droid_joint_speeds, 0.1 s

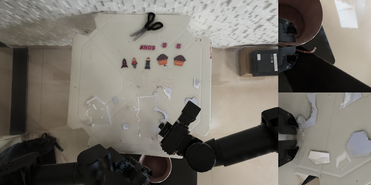R joints -80 -39 118 -145 -158 -56 -70, 224 -81 15, 1 0 -100, -57 -82 0, 12. L joints -19 52 -82 -138 -8 40 -55, 2 6 -35, -50 -49 -71, -82 54 20, 10. Camera 315 -4 895, 7 6 -100, 2 -100 -5

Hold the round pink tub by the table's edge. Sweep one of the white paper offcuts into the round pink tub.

[0.05, 0.15, 0.05, -0.07, 0.08, -0.23, -0.03, 0.86, 0.00, 0.00, 0.00, 0.00, 0.00, 0.00, 0.00, 1.00]
